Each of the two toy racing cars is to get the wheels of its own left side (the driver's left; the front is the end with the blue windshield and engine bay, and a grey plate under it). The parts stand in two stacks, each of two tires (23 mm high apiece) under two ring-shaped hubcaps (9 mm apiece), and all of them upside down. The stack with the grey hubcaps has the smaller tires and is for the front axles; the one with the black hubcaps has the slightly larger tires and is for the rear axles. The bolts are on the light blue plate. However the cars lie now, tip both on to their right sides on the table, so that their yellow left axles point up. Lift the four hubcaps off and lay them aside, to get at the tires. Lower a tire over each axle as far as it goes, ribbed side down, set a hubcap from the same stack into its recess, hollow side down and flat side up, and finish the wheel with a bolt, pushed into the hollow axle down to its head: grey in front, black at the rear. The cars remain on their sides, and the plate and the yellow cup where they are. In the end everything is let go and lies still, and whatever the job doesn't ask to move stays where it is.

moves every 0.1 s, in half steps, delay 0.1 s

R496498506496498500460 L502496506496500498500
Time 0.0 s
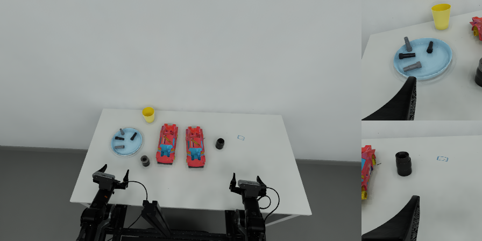C555 R574723327516536592599495484099 L423721336512533594597517481100

R493496510490494499460 L505494510490502499500
R484490529482488497470 L512486527480502497500
R477478546478482497490 L521472543476504494500
R470474564474478498500 L534468562472504494500
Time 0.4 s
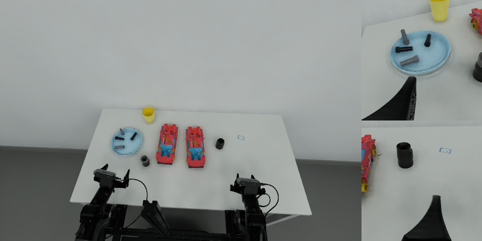C555 R573724328515543589599494486058 L424722337513540591597515480100

R469476576474476498500 L545470573469504492500
R478480558484484499500 L538478556480502493500
R480488559484484499500 L542484556482498495500
R478494565482484497500 L548492559480498497500
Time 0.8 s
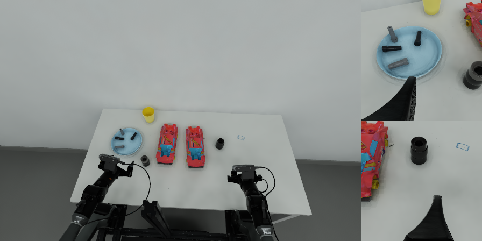C555 R568722338505558581600492500056 L430719346517556581596508475100

R480496569480484497500 L552492563480498495500
R479498575482484497500 L558498563480496497500
R477502580480482497500 L564506560478496497500
R475508584478482497500 L566510560476494499500
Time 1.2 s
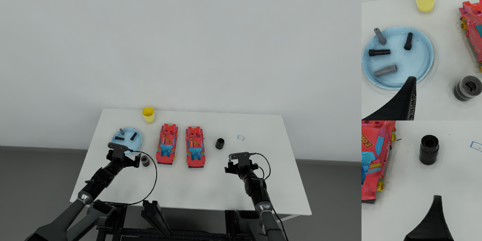C555 R565723348499569573599491510056 L438718356517565574597503475100

R482504561484486499500 L547508543484496501500
R480512559484486499500 L551510539486496501500
R478520565480484499500 L557516539486494501500
R475524578476482497500 L569518546484494501500
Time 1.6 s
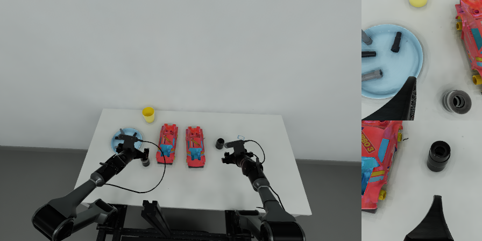C555 R562725359494576564598492519056 L446720363515573567597501477100

R480518559482486499500 L554514537488494501500
R480522559482484499500 L556516533488494503500
R480528563480482501500 L564522534488494503500
R479532575478480501500 L574526537486492503500
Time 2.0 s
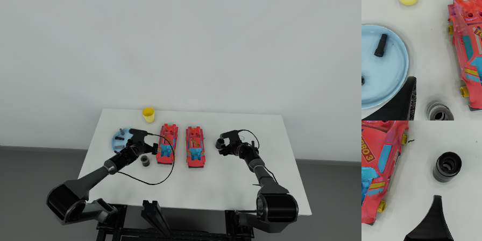C555 R559729370490583554596494528056 L456723369513577562598500480100

R483524555484486501500 L556520529490494503500
R488520539488490501500 L554520525492494502500
R492516527490492501500 L551522521492494502500
R494514524492492500500 L553522521492494502500
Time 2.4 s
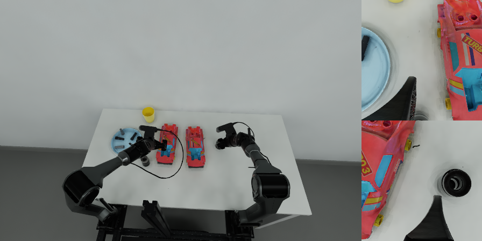C555 R557733378485588546593497536056 L466726374510581558599499484100

R495510520494492500500 L547520519494494504500
R495508518494494502500 L539516516494494504500
R497506512 L529512510496496502500
R500504508 L522510507
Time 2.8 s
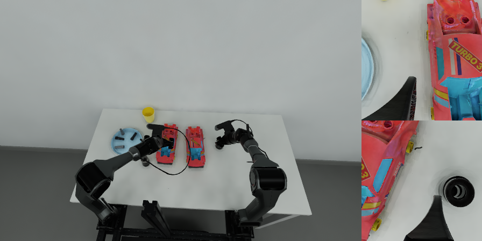C555 R556735381483589542592498540056 L473729377507583555599500486100

R502502504 L520510507498496502500
R502500504 L520510507
L520510507
R502500504 L518510507498498502500
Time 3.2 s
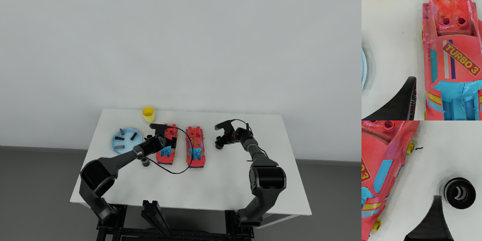C555 R556735382483589542592499540056 L475731378507584555599500488100

L518510507
L514508505
L510506501
L508504500
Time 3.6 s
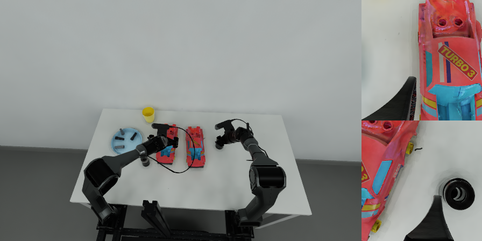C555 R556735382483589541592499540056 L478732379506584554599500488100

L506502500
L506502500
L504502502
L504502500
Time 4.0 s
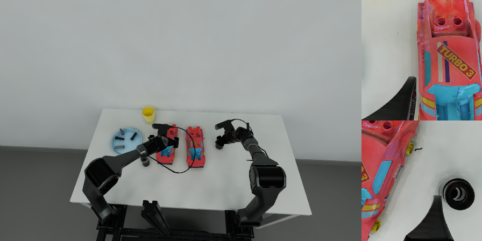C555 R556735382483589541592499540056 L478732379506584554599500489100

L502500500
hold
hold
hold
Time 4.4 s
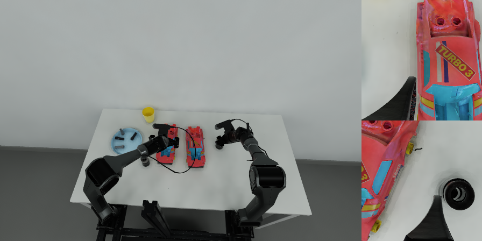C555 R556735382483589541592499540056 L478732379505584554599501489100

hold
R498512502 L498514506
R496522504 L499526510
R497532508 L501538516
R497536510 L503542516
R497534508 L501540514
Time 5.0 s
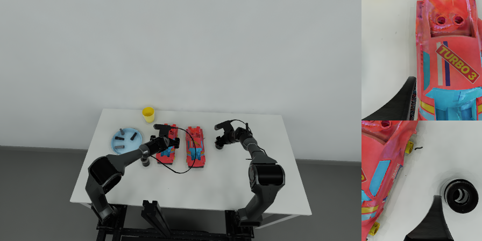C555 R556738383482590541592500540056 L479736380505584554599502489100

R496530506 L499536512
R496524504 L497532508
R496520504 L498528506
R496518504 L498526504
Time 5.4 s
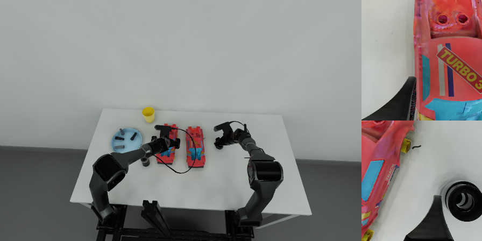C555 R556742384482590541592500540056 L479740382505584554599502489100

R496518504 L498524504
R496518502 L496524504
R498516502 L496520504
R498510500 L496516502
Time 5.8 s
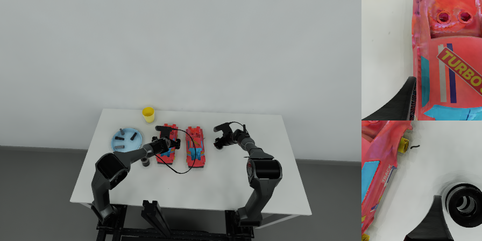C555 R556745385482590541592500539056 L480744383505584554599502488100

R498506500 L494510500
R498504500 L496508498
R498504498 L496508498
R498504498 L496506498
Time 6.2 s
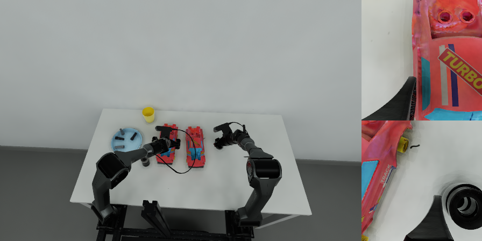C555 R556746385482590541592500539056 L480745383505584554599502489100

R498504498 L496506498
L496504498
hold
hold
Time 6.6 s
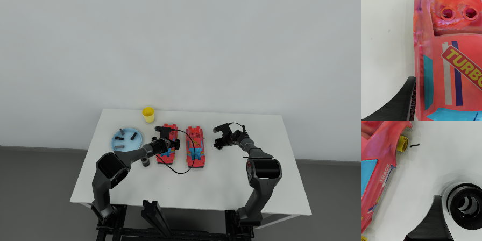C555 R555746384483589541592500539056 L479746383505584554599501488100

hold
hold
R500498500500500498469 L500498500500498500472
R500498500500500498469 L500498500500498500472
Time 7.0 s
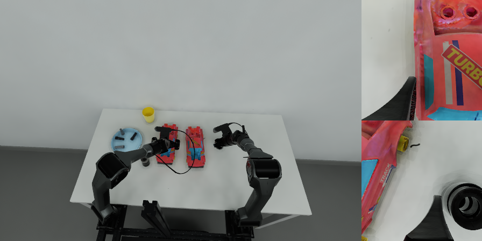C555 R555746384483589541592500539056 L479746383505584554599501488100

R500498500500500498482 L500498500500498500484
R502498502500500498489 L502498500500498500491
R502498502500500500489 L500498500500498500491
R502498502500500500489 L500498502500498500491
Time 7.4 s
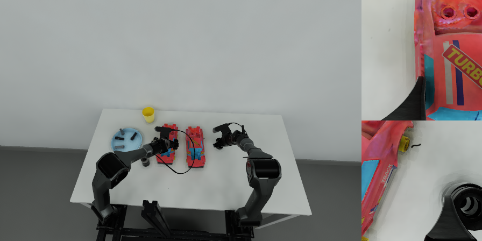C555 R555746384483589541592500539037 L479746383505584554599501489082

R502488502 L500486502
R502478504 L500474504
R521474517 L504446500502502500490
R538474532500498500490 L506422494502506498493
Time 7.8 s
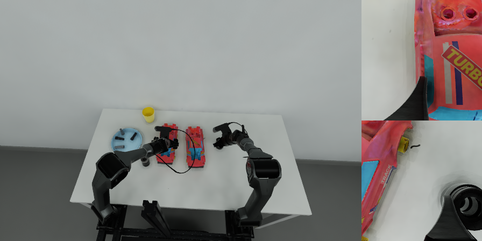C555 R555745385483590541592499540037 L479744383505584554599501489077

R559494542 L515416481500512494500
R567520544 L522422471497520490500
R500500500500500500490 L500500500500500500500
R500500500500500500490 L500500500500500500500
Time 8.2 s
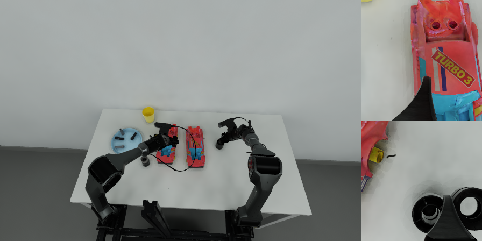C555 R563744391484589542592497540037 L480734381508584553599500485072

R494494498 L498502502
R506498506 L502496498
R508498503 L502496498
R506498504 L502496498
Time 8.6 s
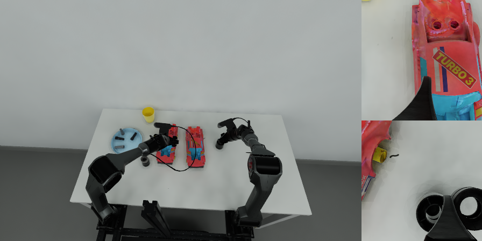C555 R562744391484589542592498540037 L480735381508584553599500486072

R506498504 L502496498
R519504513 L500494496494500500528
R529510520 L500494496486498503528
R546526529498498502490 L498492494476496503516
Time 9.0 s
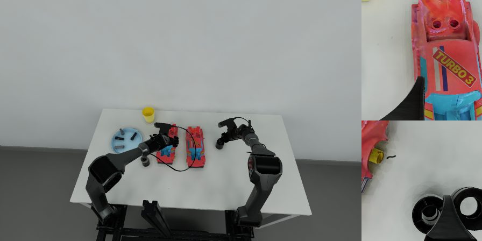C555 R564744392484589543592497540037 L480735381507585552599500485090

R554538533 L496492492466496506500
R544534525496496504490 L494500492470498506500
R529540516 L493504490472498506500
R517546511 L496504492476498503500
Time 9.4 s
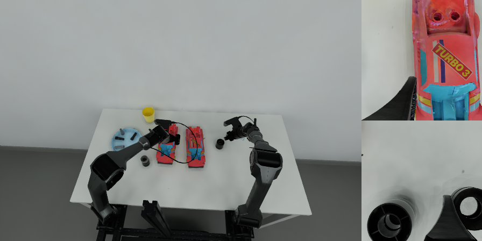C555 R572749397484589542591497541037 L480732380505592539599500487099

R506544506 L498504496482500503500
R502536506 L498504496490500501500
R500520506 L500506498
R500512504 L502506500
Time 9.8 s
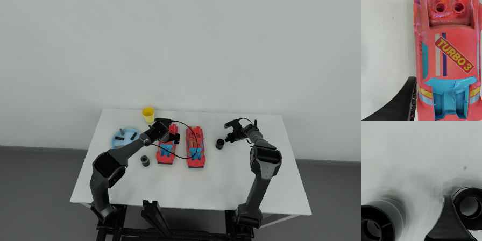C555 R574756398482590540590498543037 L479732379504595532599500488099

R500508500 L500506500
R500506500 L500506500
R500504498500504504519 L500504502
R500504498500504504519
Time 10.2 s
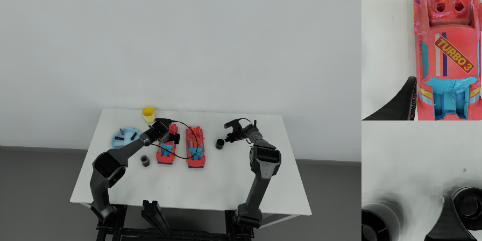C555 R574757398482589541590498543037 L479732379504595532599500488099

R500504498500504502513
R498504496
R498504496
hold
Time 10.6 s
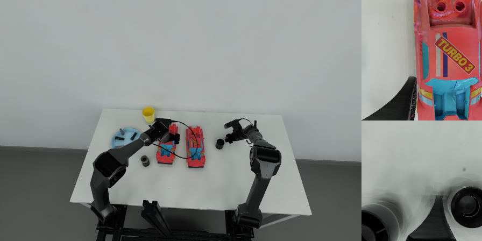C555 R574757398482589541591498542054 L479733379503595531599500488099

hold
hold
R500488498
R500478496
R502472496
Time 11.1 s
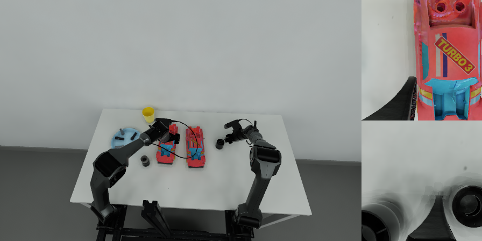C555 R574757398482589542591499541054 L479732379503595531599500488099

R500476494
R501478492
R501480492
R501478490
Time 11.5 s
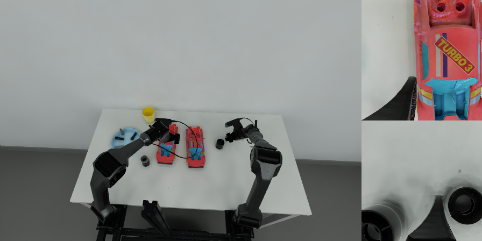C555 R574754398483589543592498540054 L479732379503595531599500488099

R503476490
R503476492
R503482492
R502486494
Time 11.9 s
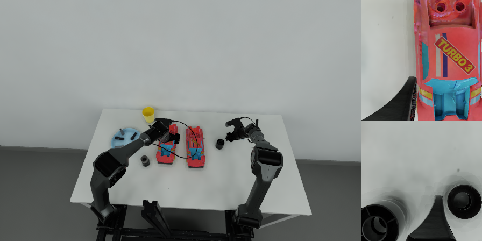C555 R574751398483589543592499540054 L479732379503595531599500488099

R502490496
R502492496
R502492496
R502492496
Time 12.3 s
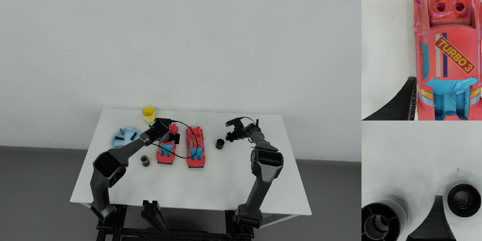C555 R574751397483589543592499540054 L479732379503595531599500488099

R502492498
R502494500
R502496502
hold
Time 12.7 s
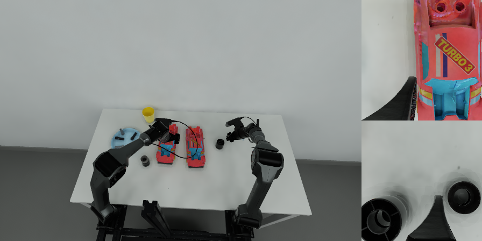C555 R574750397482589542591499541054 L479732379503595531599500488099

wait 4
L500508500
L500518502
L500536506
L500546508
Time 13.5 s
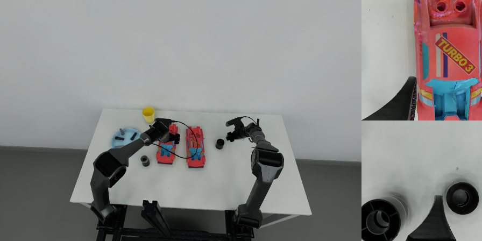C555 R574750397483589542591498541054 L479733380503595531599501488099

L499542508
L498538506502498500500
L498534506
L500532506
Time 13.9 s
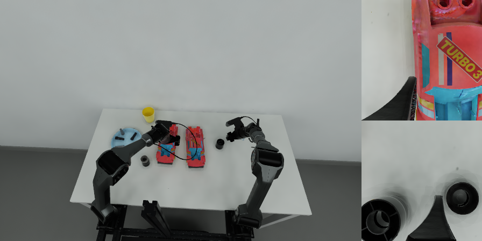C555 R574750397483589542591498541054 L479739380503595530599500488099

L498528506
L498524506
L498522506
L496524506
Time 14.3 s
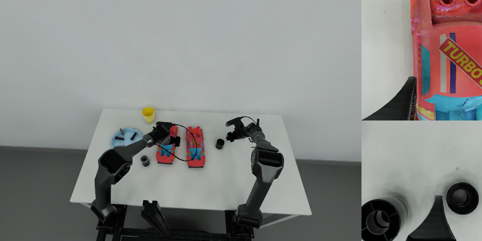C555 R574750397483589542591498541054 L480743381503595531599500489099

L496522504
L496518504
L496512502
L496506502
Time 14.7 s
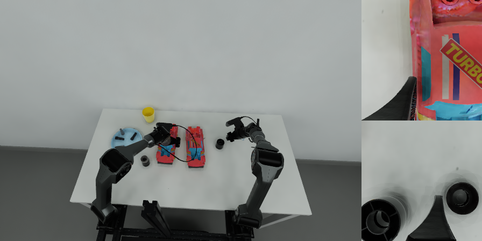C555 R574750397483589542591498541054 L480745381503595531599500489099

L496506502
L496506502
L496504502
L496504500
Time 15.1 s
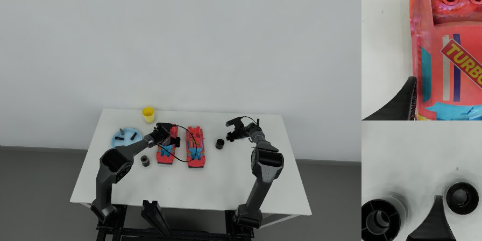C555 R574750397483589542591498541054 L480746381503595531599500489099

hold
hold
hold
hold
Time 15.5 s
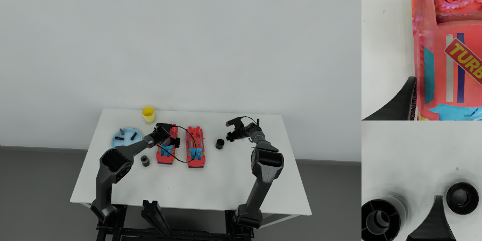C555 R574750397483589542591498541054 L479747381503595531599501489099

hold
R492484499502494498537 L500498500500500502473
R484468499506488498537 L500498500500500502473
R472444496510478493523 L500498500500500500480
R461430492511472489500 L500498500500500502481
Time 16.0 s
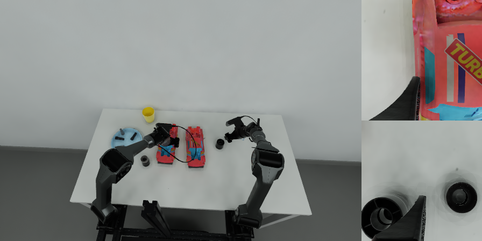C555 R574747397482589543590497543089 L479747382503595532599501489092

R457428491511470489500 L500498500500500502481
R453428487513468487500
R453428485513466487500
R455434485513468487500
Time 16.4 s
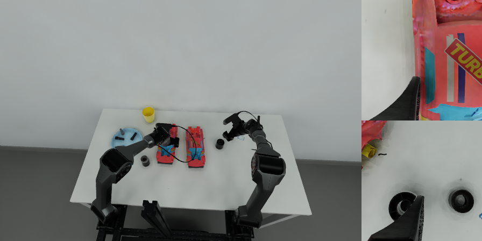C555 R568735395480587546583490556091 L479747382502595532599501489092

R455434479513468485500 L500490502
R454432475513468485500 L502480502
R456440475511470485500 L502476502
R452436469513466483500 L506450500502502496490
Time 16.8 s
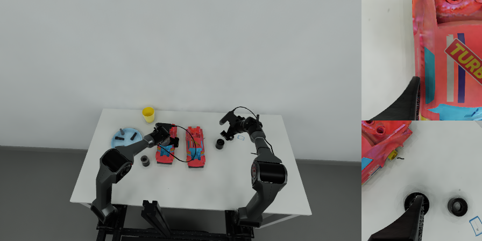C555 R562723392478584549571479567091 L478746381501595531599503490092

R448430463517462481500 L510424499503504492490
R443424455521458479500 L517400483505514484490
R441424452521458477500 L524386468506522474490
R443434445519458477500 L527384454506532468490
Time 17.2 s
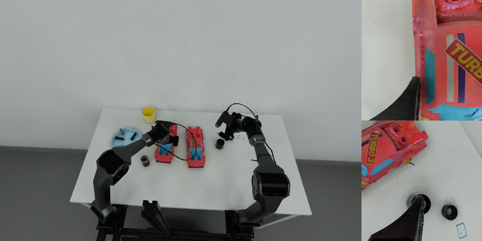C555 R554710387476581553554465576091 L478737380504595531599501485092

R444442443518460475500 L526390442506536464490
R446448443520460475500 L526398434506538464490
R448452443520460475500 L528400432508538461490
R452460445521462477500 L528404436510536463490
